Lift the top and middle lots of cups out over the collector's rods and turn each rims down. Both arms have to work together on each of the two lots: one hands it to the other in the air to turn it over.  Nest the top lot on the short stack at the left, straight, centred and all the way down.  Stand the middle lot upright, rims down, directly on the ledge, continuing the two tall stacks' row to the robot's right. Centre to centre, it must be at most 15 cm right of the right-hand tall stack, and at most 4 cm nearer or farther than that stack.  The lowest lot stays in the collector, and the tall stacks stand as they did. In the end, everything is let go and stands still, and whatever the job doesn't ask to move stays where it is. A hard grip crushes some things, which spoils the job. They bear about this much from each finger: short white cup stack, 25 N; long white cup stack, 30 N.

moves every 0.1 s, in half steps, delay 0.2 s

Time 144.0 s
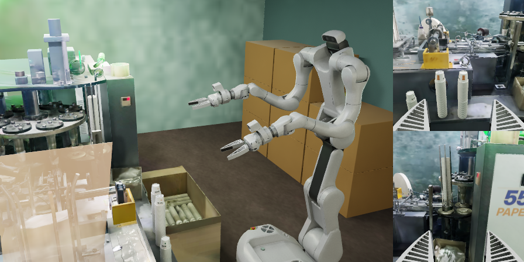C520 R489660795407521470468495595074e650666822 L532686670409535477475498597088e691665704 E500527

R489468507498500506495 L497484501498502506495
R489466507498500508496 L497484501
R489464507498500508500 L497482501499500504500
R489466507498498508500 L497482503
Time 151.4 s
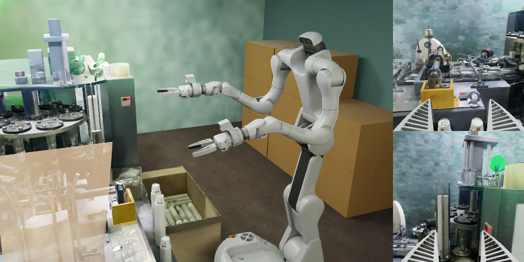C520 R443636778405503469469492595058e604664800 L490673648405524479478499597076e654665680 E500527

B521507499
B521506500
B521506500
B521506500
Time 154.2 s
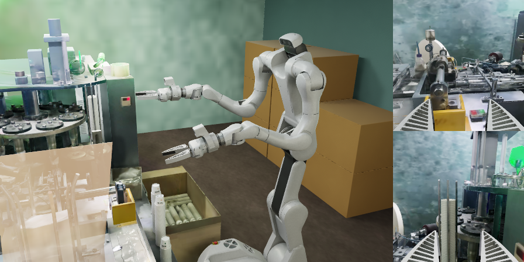C520 R413636760405503469469492595058e575664782 L461673630405524479478499597076e624665662 E500527

B521506499
B521507500
B521507500
B521507500
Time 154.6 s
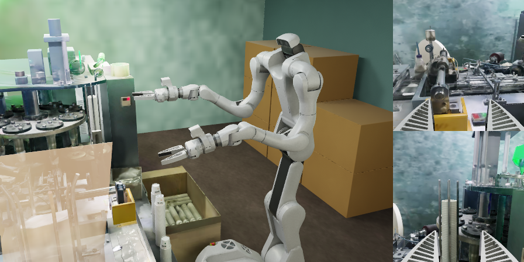C520 R409636757405503469469492595058e571664780 L457673628405524479478499597076e620665659 E500527

B521506500
B521506500
B521506500
B521506500
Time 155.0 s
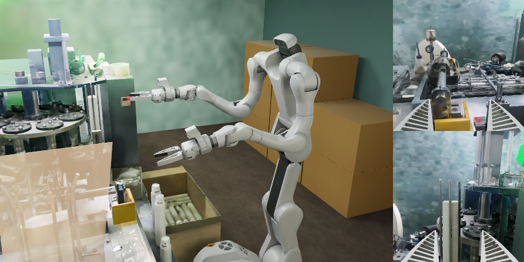C520 R405636755405503469469492595058e566664777 L452673625405524479478499597076e616665656 E500527

B521507500
B521507500
B521507500
B521507499
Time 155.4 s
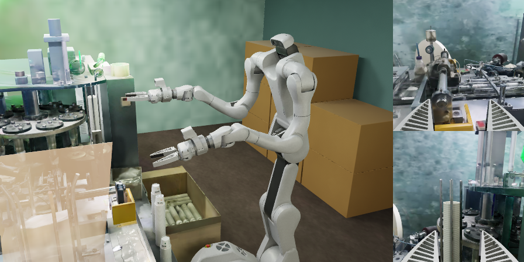C520 R401636752405503469469492595058e562664775 L448673622405524479478499597076e612665654 E500527

B521506500
B521506500
B521506500
B521506500
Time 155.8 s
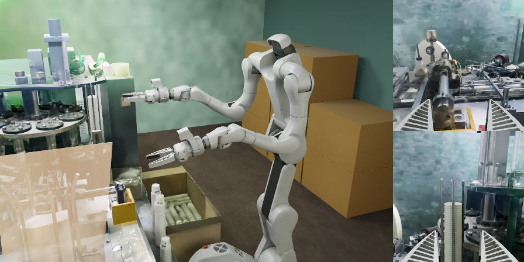C520 R396636750405503469469492595058e558664772 L444673620405524479478499597076e607665651 E500527

B521507500
B521507500
B521507500
B522506500
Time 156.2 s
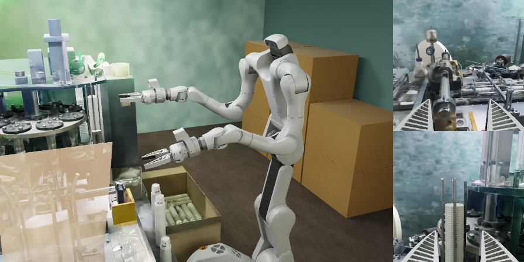C520 R392636747405503469469492595058e554664770 L440673617405524479478499597076e603665649 E500527

B522506500
B522506499
B521506499
B516505500
